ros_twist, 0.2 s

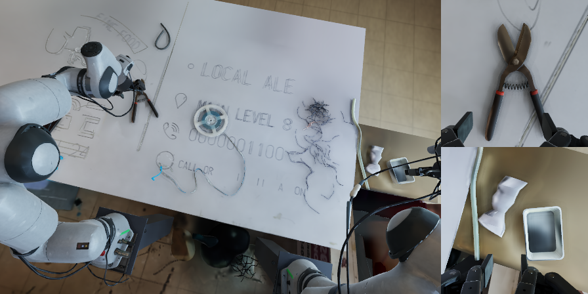R 520 -768 149, 9 8 -99, 29 -95 -5, 40. L 611 506 104, 5 1 -100, 41 -91 1, 89. Camera 210 -17 1076, 24 6 -97, 23 -97 0

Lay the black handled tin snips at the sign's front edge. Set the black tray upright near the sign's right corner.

right_twist: {linear: {x: 0.061, y: -0.102, z: -0.082}, angular: {x: 0.01, y: 0.13, z: 0.11}}
right_gripper: {position: 0.040}
left_twist: {linear: {x: 0.090, y: 0.009, z: -0.102}, angular: {x: -0.04, y: 0.17, z: 0.14}}
left_gripper: {position: 0.089}
